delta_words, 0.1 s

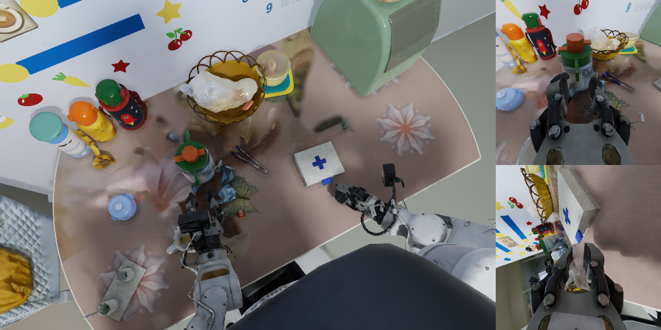R 267 860 156, -65 50 57, 36 87 -34, 20. L -122 777 123, -23 16 96, 97 2 23, 34. Camera 914, 0 97 26, 100 0 0

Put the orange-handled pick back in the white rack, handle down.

R right 6 up 6 near 5 tipnear 1 close 1 L right 11 up 4 near 19 tipnear 1 cw 8 open 1
